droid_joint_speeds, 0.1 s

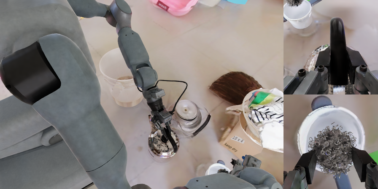R joints -50 38 19 58 -5 -35 -57, 428 -588 123, 21 5 -98, 44 -90 5, 49. L joints -1 -85 79 -90 -65 23 -6, 274 -320 247, 0 -74 -67, -100 0 0, 19. Camera 51 -459 913, 29 50 -82, 87 -50 0

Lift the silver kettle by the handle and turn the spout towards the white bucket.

[0.06, 0.06, -0.03, -0.12, -0.05, 0.05, 0.03, 0.90, 0.00, 0.02, 0.00, 0.00, 0.03, -0.05, 0.05, 0.60]
